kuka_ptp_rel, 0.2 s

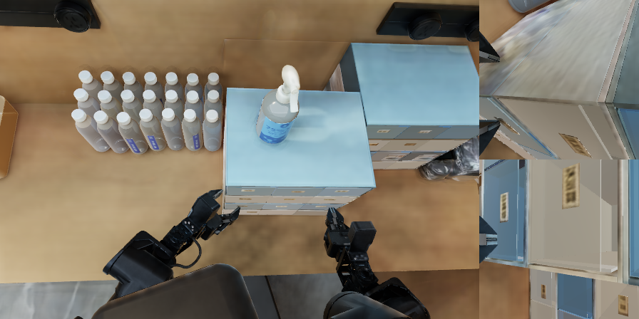R joints 79 -30 -17 -134 -40 -6 -24, 193 -407 111, 82 -25 -51, -29 -96 1, 0. L joints -3 16 -50 -122 6 51 -12, 311 -140 111, 38 -77 -51, -90 -44 1, 61. Camera 136 -53 944, 32 -18 -93, -31 -95 7

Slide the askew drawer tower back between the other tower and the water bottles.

R: PTP_REL {A1 -3.07, A2 -1.05, A3 -1.08, A4 0.22, A5 -1.91, A6 3.18, A7 -0.37}
L: PTP_REL {A1 -3.14, A2 -1.05, A3 -0.10, A4 3.19, A5 2.15, A6 -0.41, A7 0.34}
L: GRIP(58.8)
